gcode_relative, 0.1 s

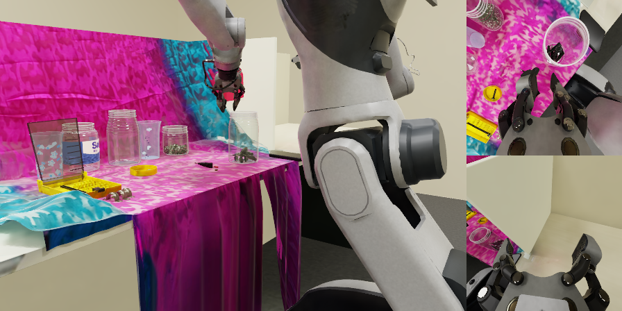R 351 -452 340, 89 37 -28, 37 -93 -3, 121. L 322 8 188, 30 -44 -85, -81 -58 1, 21. Camera -429 1017 274, 58 -79 -19, -81 -59 0

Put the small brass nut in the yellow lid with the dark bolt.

T2 G91 G1 X-0.1 Y10.2 Z-10.5 A2.4 B2.0 C1.8 S21.4
